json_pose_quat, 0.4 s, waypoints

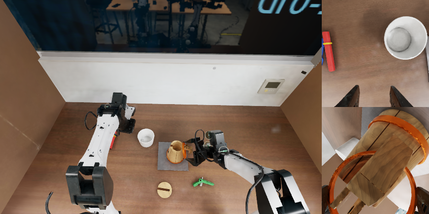R 346 -57 112, 33 73 -60, -78 -14 -61, 85. L 400 243 215, 34 -6 -94, -17 -98 0, 30. Camera -45 70 889, 66 1 -75, 3 -100 1
{"right": {"position": [0.346, -0.057, 0.112], "rotation": [0.445, -0.752, 0.481, 0.064], "gripper": 0.085}, "left": {"position": [0.400, 0.243, 0.215], "rotation": [0.013, 0.981, -0.086, 0.173], "gripper": 0.030}}

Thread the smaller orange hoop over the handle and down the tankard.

{"right": {"position": [0.359, -0.054, 0.132], "rotation": [0.401, -0.786, 0.470, -0.004], "gripper": 0.074}}
